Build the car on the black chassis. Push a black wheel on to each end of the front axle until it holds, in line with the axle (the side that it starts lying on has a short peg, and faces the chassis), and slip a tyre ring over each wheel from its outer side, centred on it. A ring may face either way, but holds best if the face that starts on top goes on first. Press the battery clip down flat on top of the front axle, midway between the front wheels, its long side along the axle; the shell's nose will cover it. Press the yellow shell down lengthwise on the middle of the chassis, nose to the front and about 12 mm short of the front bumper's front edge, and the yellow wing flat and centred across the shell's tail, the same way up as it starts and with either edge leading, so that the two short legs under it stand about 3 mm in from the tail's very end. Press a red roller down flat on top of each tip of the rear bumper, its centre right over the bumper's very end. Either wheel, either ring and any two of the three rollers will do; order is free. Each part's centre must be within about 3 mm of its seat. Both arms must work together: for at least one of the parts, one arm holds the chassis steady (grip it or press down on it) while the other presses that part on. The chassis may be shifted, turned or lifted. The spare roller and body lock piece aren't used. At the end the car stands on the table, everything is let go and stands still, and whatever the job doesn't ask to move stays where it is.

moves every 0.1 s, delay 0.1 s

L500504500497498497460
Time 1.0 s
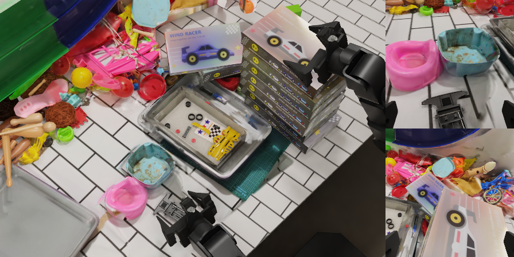C559 R558698425432529568560469574099e638747399 L485768354439536570575499566099e557767257

L501509500494496493460
L501509503492493491474
L502509506491492489495
L502509507491492488500
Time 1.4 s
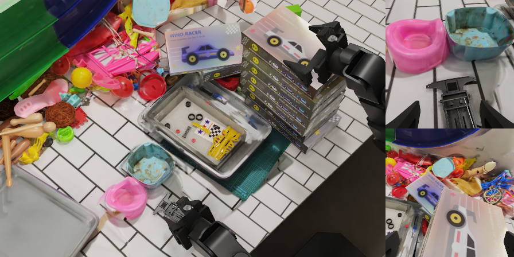C559 R558698425432529567560469574099e638747399 L485774352438551560570499572057e558768261

L502511506490492488500
L502514507490493487500
L502514507490493488500e487499522
L501509506494496493500e486499511
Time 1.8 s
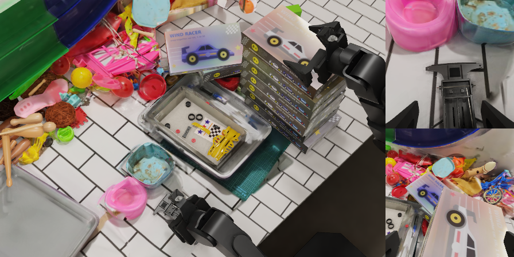C559 R558698425432529567560469574099e638747399 L486779352443570543559498581059e558768270

L501507507497500498500
L499509501498500499500
L499510501497499499500
L499509501498499499500
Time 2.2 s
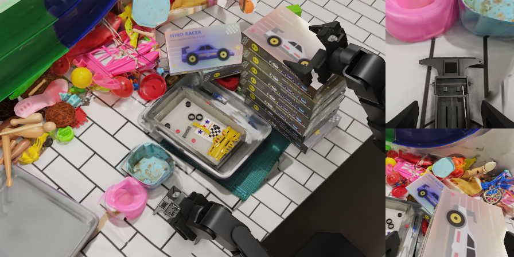C559 R558698425432529567560469574099e638747399 L486782353445574539557498582059e555768273

L499508502498500498500e488498498
L499508502e486498497
L498505503498501500500
L497503500
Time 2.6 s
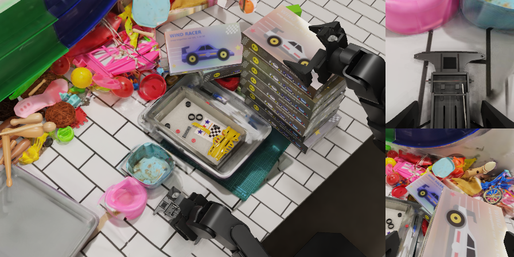C559 R558698425432529567560469574099e638747399 L486785353447576537556499583059e554768273

L498500502
L499499502
L498499502
hold
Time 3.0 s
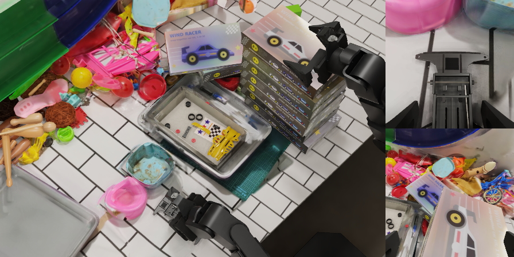C559 R558698425432529567560469574099e638747399 L486785354447576537556499583059e553768273

hold
hold
hold
hold
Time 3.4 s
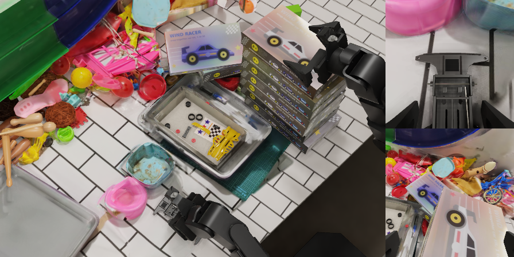C559 R558698425432529567560469574099e638747399 L486785354447576537556499583059e553768273

hold
L500500500500500500460
L500500500500500500460
L500500500500500500460
L500500500500500500465
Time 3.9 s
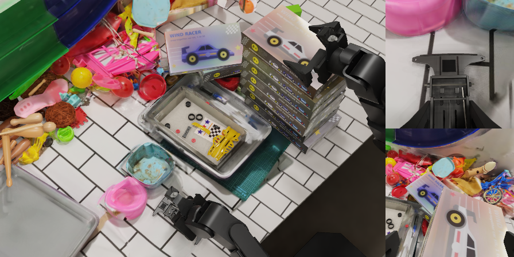C559 R558698425432529567560469574099e638747399 L486785354447576537556499583035e553768273

L500500500500500500465
L500500500500500500465
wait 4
L500497500
L500494500
L505487499
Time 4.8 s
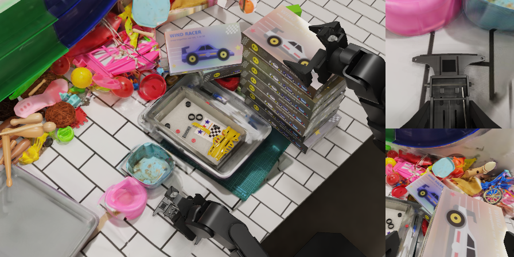C559 R558698425432529567560469574099e638747399 L486785354447577536556499583035e552768273

L509481499500498501490
L520481499501496502490
L533487501502494501490e520503501
L547495503503494499490e528503500
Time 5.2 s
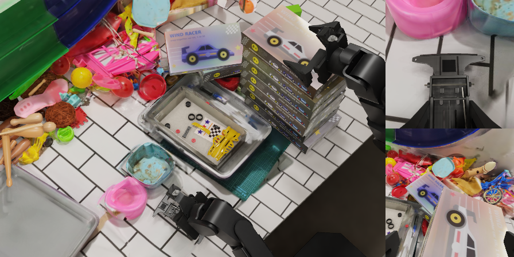C559 R558698425432529567560469574099e638747399 L488779352443576532551502586035e554768274

L550502500501496499490
L540503498501496498490
L535503500501496497490
L528502497501495499490e512500497
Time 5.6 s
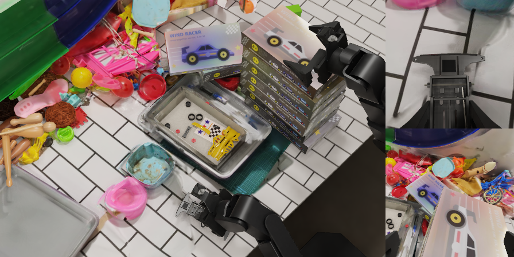C559 R558698425432529567560469574099e638747399 L502779353441576528544501590035e563769275

L529505498501497498490e507500494
L522504499499500499490
L512507494
L510510495500498499490e499500493
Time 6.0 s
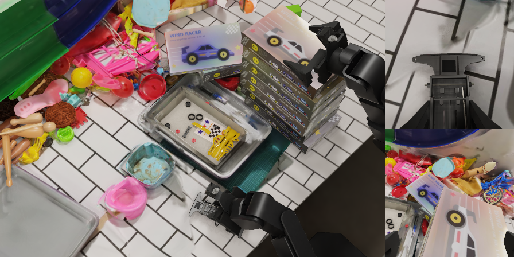C559 R558698425432529567560469574099e638747399 L510779353441576527541500591035e565769275

L511512495e495500492
L510513497498500500490
L506511495
L508512496e496500494
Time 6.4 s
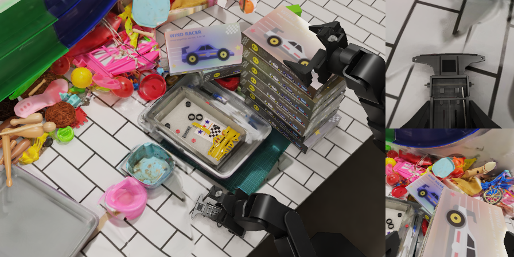C559 R558698425432529567560469574099e638747399 L511781353439575526538499592035e564769274

L508513496e492500493
L505511497
L502506497499500499521
L504503498500500499521
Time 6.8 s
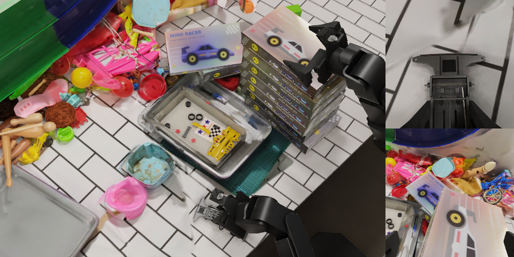C559 R558698425432529567560469574099e638747399 L513784352440576525538500593036e562769272

L503502498500500499520
L504502498
L503502498
L503501499
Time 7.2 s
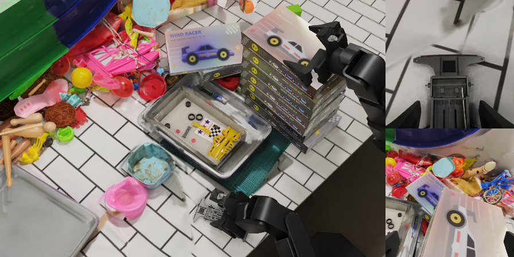C559 R558698425432529567560469574099e638747399 L513784352440576525538500593055e562769272

L503502499
L502502499
L502502499
L502502499
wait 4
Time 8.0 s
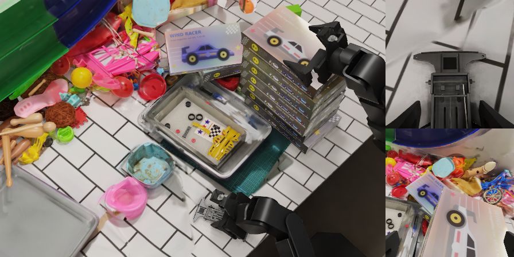C559 R558698425432529567560469574099e638747399 L513785352440576525538500593055e562769272

R499501496500500500461 L500498500
R497501492500500500461 L500496500
R494502482500500500475 L499491500
R490502472 L498487500e489499501
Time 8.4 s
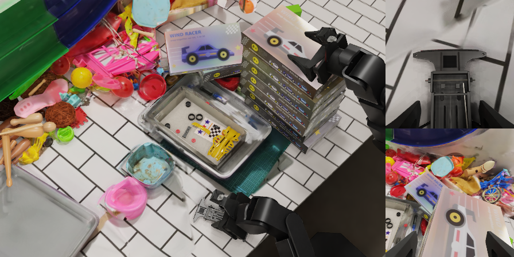C559 R557698424434530569561468572057e636748398 L514785352441577524538500593055e562769272

R487503463500497502500 L497482502e488499502
R488507460 L495479503501501503500
R490508467 L492479504502500503500
R491510466498497500500 L492476506502502503500
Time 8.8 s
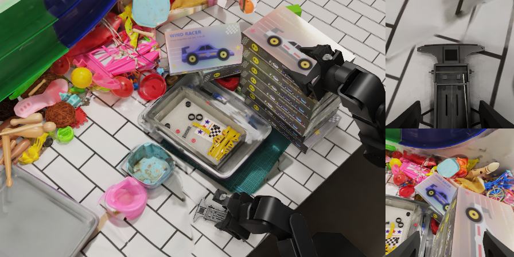C559 R553699413433528568561468573059e630751393 L516782351443579523538500593055e561769272

R494512466498498500500 L492473506502504503500
R492516459497495500500 L490469506503504504500
R496520461496491498500 L489469508502508504471
R500523464494488497500e510517470 L490471511502512503471
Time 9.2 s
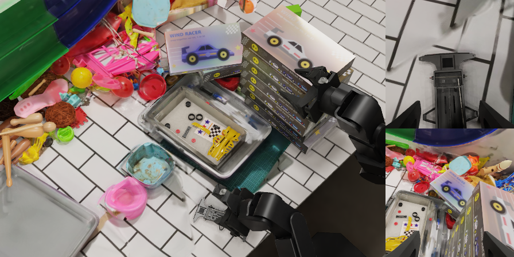C559 R550705399430531564556469577059e626757383 L515775352445579528545500589043e557768272

R503523468494488497500e515517472 L489473511503512503483e483498501
R506526473492489499500 L488475511502512503500e486498503
R509527476494488498500 L488478512502511501500
R513531481495489496500 L486477514503511503500
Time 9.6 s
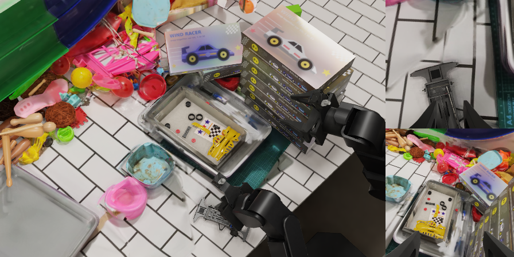C559 R550713388421537549542475587059e632761376 L515770356451579537560500580025e552768271

R516533484495489495500 L482478514502511504500
R517534486495489495500 L484483515501511503500e477494506
R518533489495490495500 L484484517502511503500e479494508
R518534489495490495500 L484487517502510502500
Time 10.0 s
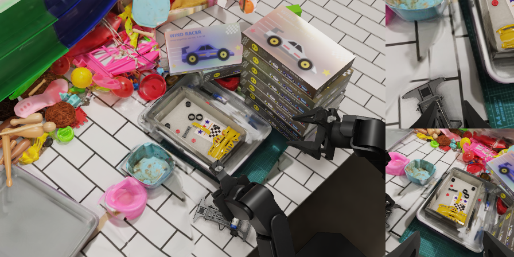C559 R555725381416544532525480595059e649761375 L513765362459578547574499567025e543766272

R517534489495490496500 L482490516500511503500
R518537490495490494500 L480492516500510503500
R517539491495490493500 L481494516500510502500
R516539492495490494500 L482495517499511502500
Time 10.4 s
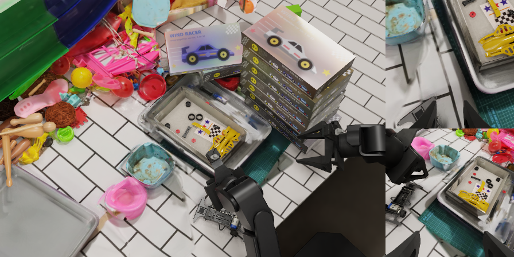C559 R560736375414548514509486599059e666758375 L510763368468578554585498552025e535763274

R517539492494491494500 L480495516499510503500
R518541492494491493500 L479494518500511503500
R517540491494490493500 L481496519500513502500
R514534495496492494500 L480496515499509502500e467482505
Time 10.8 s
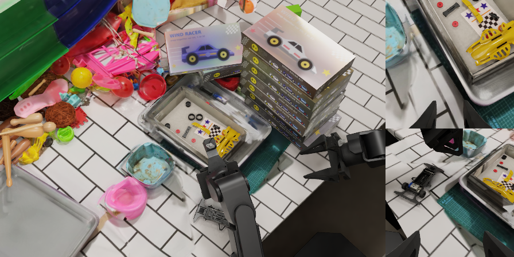C559 R565748370415552497492493599059e679752377 L508763375479577560594498534025e525759276

R513531495497493494500 L479495517499511502500e464478507
R513529492495493495500 L482496522499517503500
R512527493496494495500 L477496524499516503500
R510523495497496495500 L477497524499516502500
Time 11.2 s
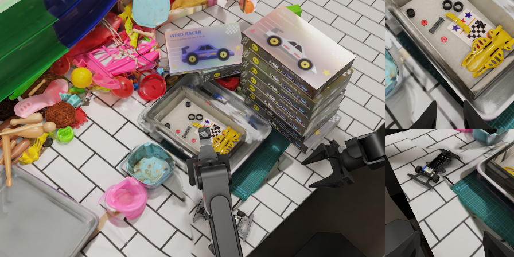C559 R569757368417555486481497598059e684747379 L505762383493577563599499513025e514752279

R506513497498498497500 L477499524498516502500
R505509498498499497500 L477499524498516502500
R505506498 L476499524498515502500
R504506498 L477499520498513502500
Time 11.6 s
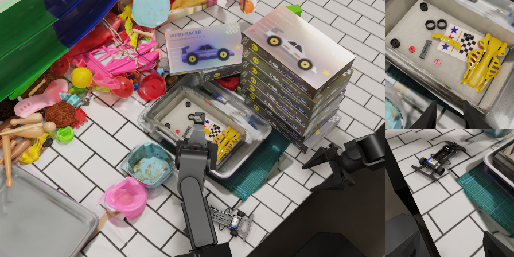C559 R570760367419556483479499598059e686746380 L501761393510577563599500485025e504743286

R503505498 L480499514498509501500
R503505498 L483499512498507501500
R503505499 L486498512499507501500
R503504499 L488496513499506501500
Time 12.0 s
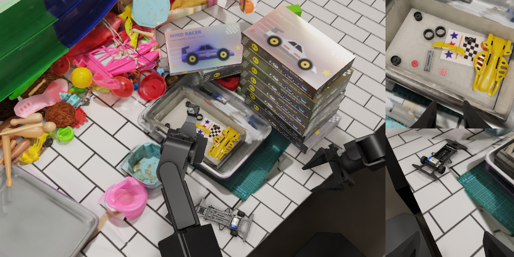C559 R570761367419557483479500598059e686746380 L497762398519578560595500470025e498735293

R502502499 L489494511499504501500
L494494512500504500500
L497494510501503500500
L496494511501503501500
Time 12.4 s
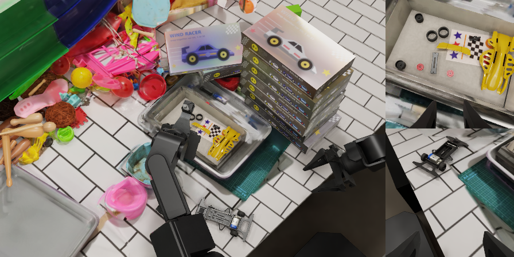C559 R571761367420557482479500598059e686745380 L494763400523579557593500464025e496730297

L496493511500505501500
L495492512500505501500
L495491510
L496494506
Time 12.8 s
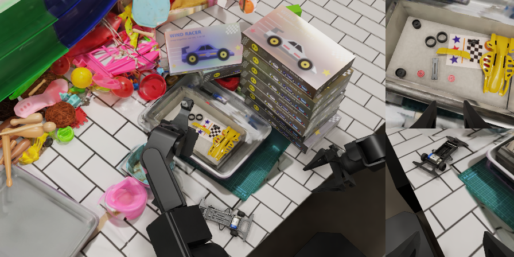C559 R571761367420557482479500598059e686745380 L493762402527578556591499458025e495727301

L498496504
L499495505
L499494505
L499494505
L499494504
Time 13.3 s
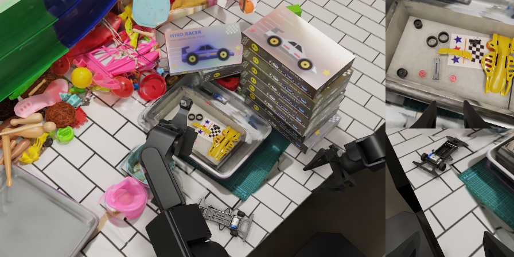C559 R571761367420557482479500598059e686745380 L493762402527578556591499458025e494726301

L499496503
hold
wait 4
L501500502499493500500
L502502503498486499500
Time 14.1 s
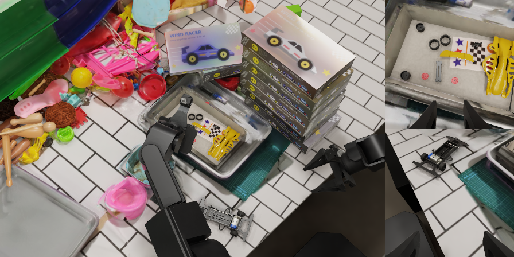C559 R571761367420557482479500598059e686745380 L492761404524579556592500460025e495726302

L510501504499485498500
L515508502498484497500
L514507502498483497500
L512504503499483497500
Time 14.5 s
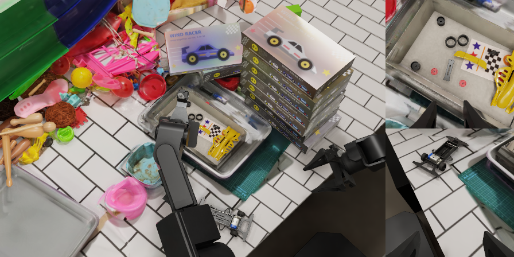C559 R571761367420557482479500598059e686745380 L491762406510582557599498485025e499731302

L512503504499484498500
L511505503499483497500
L512507502499483497500
L511508501498483497500
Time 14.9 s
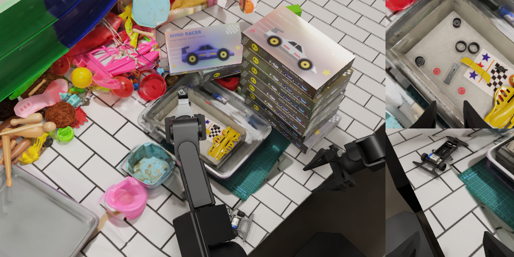C559 R571761367420557482479500598059e686745380 L492762408496583555599497511025e505737304

L511508501498483496500
L510508502498482496500
L509509501498482497500
L510511500498482496500
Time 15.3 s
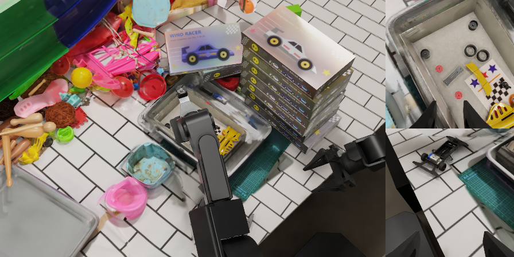C559 R571761367420557482479500598059e686745380 L494763410481585549591497541025e513741310

L509513499497482496500
L508515499497482496500e513502513
L506518498496482496500e511499513
L504516498495483498500
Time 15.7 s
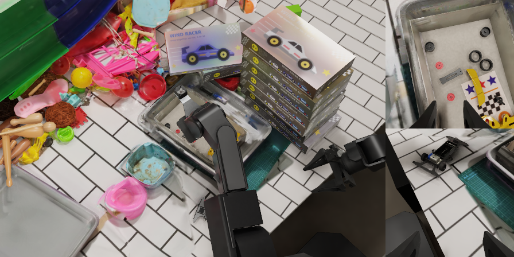C559 R571761367420557482479500598059e686745380 L495766410473587542579494562025e518742316

L504511501496482498500
L505508503497482497500
L502508502498486498500
L500511500498491498500e499492509
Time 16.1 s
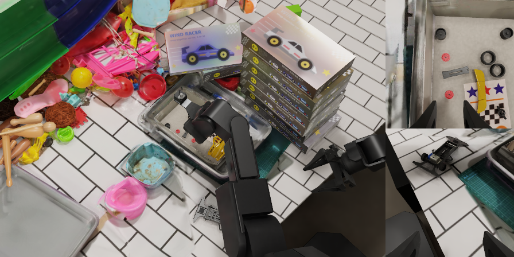C559 R571761367420557482479500598059e686745380 L497770410466589530561496579025e523741323

L498512497498493498500e495492505
L496507498498496501500
L494507496
L497509496
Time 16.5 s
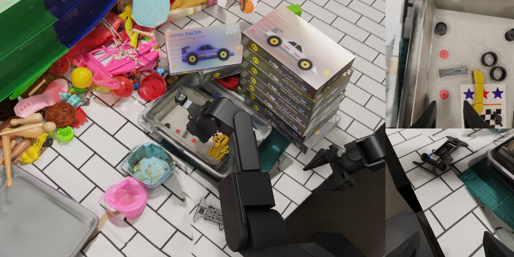C559 R571761367420557482479500598059e686745380 L498772411465590526554497584025e524738326

L497509496e493498497
L499508496e493498497
L496503496
L490501494
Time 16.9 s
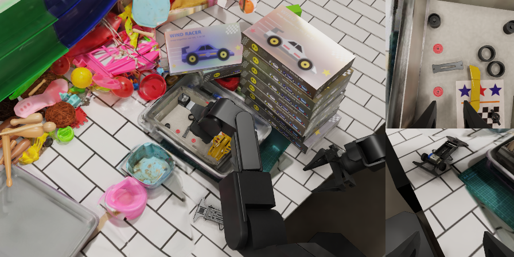C559 R571761367420557482479500598059e686745380 L500775412467591526555496583025e524738326

L490501494
L491501494
L493501496
L497500498
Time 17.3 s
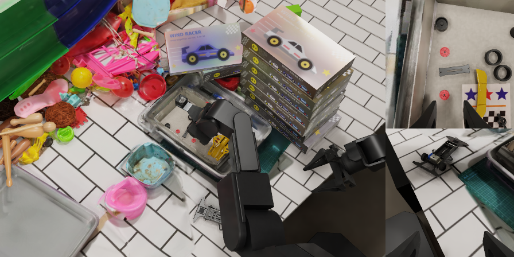C559 R571761367420557482479500598059e686745380 L498775411466590526554497584025e523738326

hold
hold
L499504499
L499507499
L501514498
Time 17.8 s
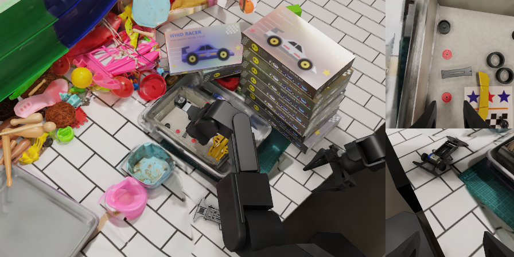C559 R571761367420557482479500598059e686745380 L497775411464590526554497584025e523738325

L502520497
L505521497498500497500e500501499
L508522497498501496500e500501499
L504517497
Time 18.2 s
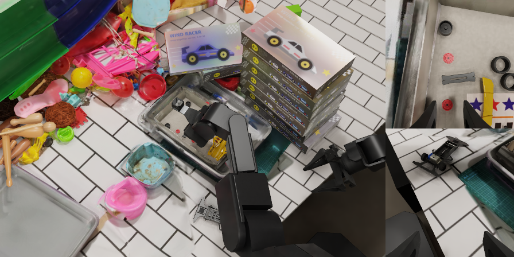C559 R571761367420557482479500598059e686745380 L497779411465590527554496584025e522738325

L502515496
L503515496
L505516496
L506516496
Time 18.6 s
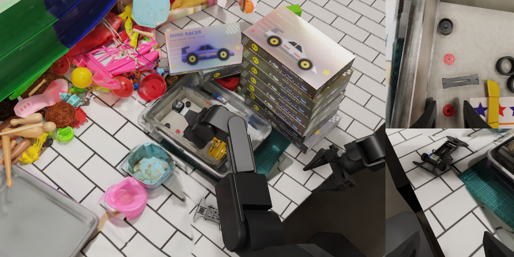C559 R571761367420557482479500598059e686745380 L495781411464589527554497584025e522738325

L508515497
L509513496498500497500e501501500
L509512496e500501499
L506508498
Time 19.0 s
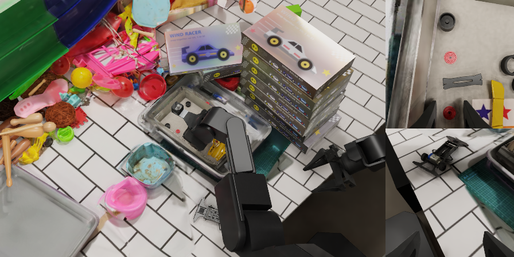C559 R571761367420557482479500598059e686745380 L497783411466590526554496584025e522738326

L503507497
L503507497
L503505498
L503504498
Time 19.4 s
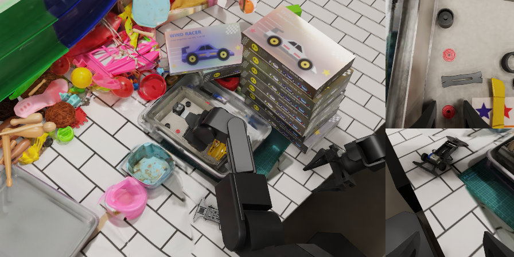C559 R571761367420557482479500598059e686745380 L497784411466590526554497584025e522737326

L503503499
L502503499
L502503499
L502503499
